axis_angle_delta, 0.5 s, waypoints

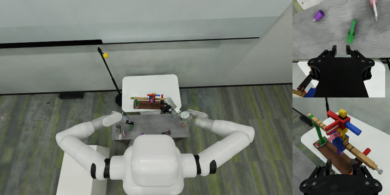R 420 -116 244, 60 50 -62, 64 -76 1, 37. L 310 155 134, 4 -34 -94, 27 91 -32, 22. Camera 37 14 1368, 38 0 -93, -4 -100 -2

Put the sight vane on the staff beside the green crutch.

right position: 2.5 -0.3 -8.4; rotation: 0.05 0.14 -0.99 28.8; gripper: 3.7
left position: -1.9 1.1 -4.7; rotation: 0.91 0.04 -0.41 21.2; gripper: 2.1
